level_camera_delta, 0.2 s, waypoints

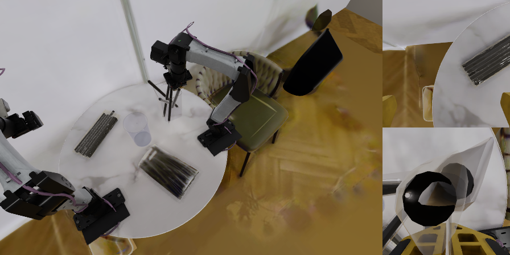R -60 658 593, -8 98 18, 89 -1 45, 2. L -573 577 323, -27 89 36, 81 1 59, 94. Camera 877, 0 86 51, 100 0 0

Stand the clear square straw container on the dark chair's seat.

R517499518500509500498
